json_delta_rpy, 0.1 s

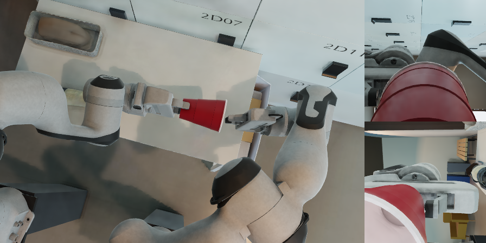R 429 -365 176, -22 97 10, -1 10 -100, 26. L 422 -234 214, 6 -100 3, 0 3 100, 62. Camera 209 -278 1346, 15 4 -99, 25 -97 0

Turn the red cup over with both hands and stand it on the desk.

{"right": {"position": {"x": -8.4, "y": -8.0, "z": 6.7}, "rotation": {"roll": -4.9, "pitch": -0.5, "yaw": -2.3}}, "left": {"position": {"x": -1.2, "y": 5.6, "z": -3.1}, "rotation": {"roll": 4.2, "pitch": 0.2, "yaw": 0.1}, "grip": 0.79}}
